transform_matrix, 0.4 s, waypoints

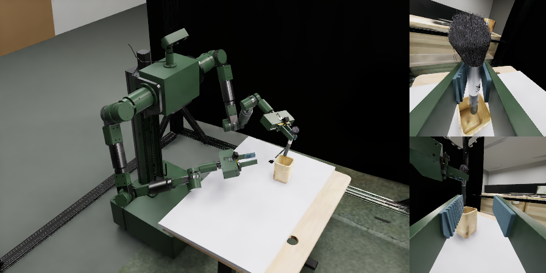R 622 -73 171, 74 65 18, 66 -75 1, 43. L 726 95 240, 90 -35 -27, -32 -93 18, 19. Base. Head 0 49. Camera 1302 -1373 1285, -49 67 -56, 81 59 0
right matrix: -0.139 0.663 0.736 0.622 -0.110 -0.749 0.654 -0.073 0.984 0.009 0.177 0.171; gripper: 0.043
left matrix: 0.314 -0.315 0.895 0.726 0.076 -0.932 -0.355 0.095 0.946 0.179 -0.269 0.240; gripper: 0.019
base: 0.000 0.000 0.000
head: 0.000 0.850

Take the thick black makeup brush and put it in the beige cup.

right matrix: -0.135 0.662 0.738 0.622 -0.115 -0.750 0.651 -0.073 0.984 0.003 0.177 0.170
left matrix: 0.322 -0.320 0.891 0.727 0.070 -0.930 -0.360 0.096 0.944 0.178 -0.277 0.180; gripper: 0.000
base: 0.000 0.000 0.001
head: 0.000 0.847
